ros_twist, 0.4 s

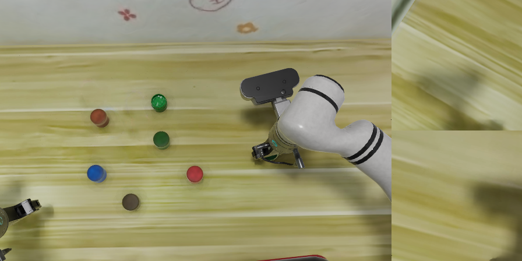R 290 -139 37, 0 0 -100, 17 -99 0, 34. L 217 357 88, 14 6 -99, 41 -91 0, 46. Camera 157 32 863, 23 -3 -97, -11 -99 0

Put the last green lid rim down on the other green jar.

right_twist: {linear: {x: 0.003, y: -0.001, z: 0.001}, angular: {x: 0.00, y: 0.00, z: 0.00}}
right_gripper: {position: 0.026}
left_twist: {linear: {x: 0.000, y: 0.000, z: 0.000}, angular: {x: 0.00, y: 0.00, z: 0.00}}
left_gripper: {position: 0.046}
